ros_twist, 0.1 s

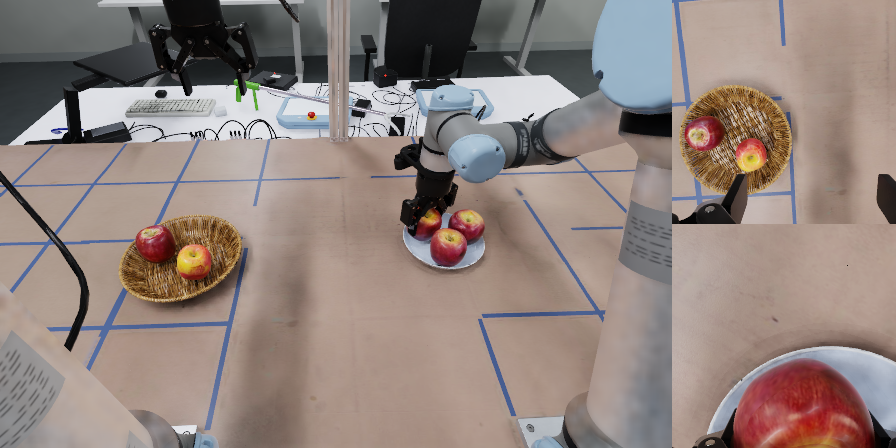R 536 -179 35, -1 0 -100, 51 -86 -1, 77. L 507 224 376, 7 -1 -100, -6 -100 1, 88. Camera -90 43 625, 74 -2 -68, -3 -100 -1

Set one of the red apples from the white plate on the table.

right_twist: {linear: {x: 0.009, y: 0.052, z: 0.103}, angular: {x: 0.00, y: -0.01, z: -0.51}}
right_gripper: {position: 0.037}
left_twist: {linear: {x: 0.000, y: 0.000, z: 0.000}, angular: {x: 0.00, y: 0.00, z: 0.00}}
left_gripper: {position: 0.088}
